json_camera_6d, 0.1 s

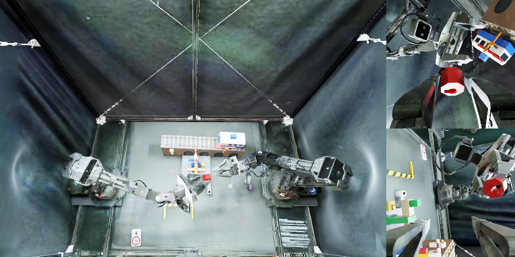R 111 208 1026, -94 35 2, -22 -53 -82, 56. L 56 222 946, 89 -22 39, -45 -38 81, 30. Camera 1228, 0 -44 -90
{"right": {"position": [0.111, 0.208, 1.026], "rotation": [0.275, 0.774, -0.571, -0.216, -0.529, -0.821], "gripper": 0.056}, "left": {"position": [0.056, 0.222, 0.946], "rotation": [0.033, 0.898, 0.439, -0.445, -0.380, 0.811], "gripper": 0.030}}

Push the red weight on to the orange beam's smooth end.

{"right": {"position": [0.114, 0.207, 1.018], "rotation": [0.286, 0.676, -0.679, -0.140, -0.672, -0.727], "gripper": 0.057}, "left": {"position": [0.063, 0.217, 0.946], "rotation": [0.051, 0.897, 0.440, -0.443, -0.374, 0.815], "gripper": 0.017}}
